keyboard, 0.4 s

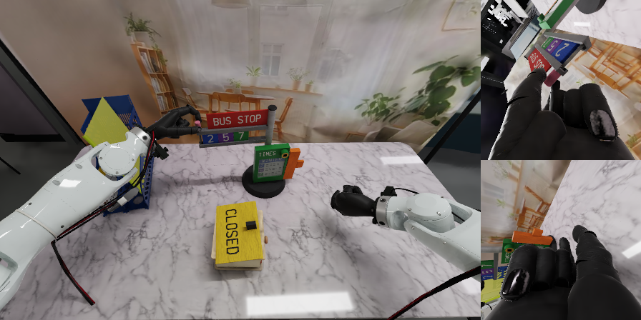R 342 585 392, 25 76 59, 95 -10 -28, 26, tips 17 -120 197, 19 -157 196, -3 -121 122, 12 -123 89, 27 -118 103. L -126 390 513, 99 7 8, -8 3 100, 25, tips -12 121 216, -18 153 199, -22 118 121, -8 119 114, 8 117 107. Camera 704, 0 73 68, 100 0 0

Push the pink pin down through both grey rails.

R> z3 L> a11 r7 s3 z5 thumb -1 -1 0
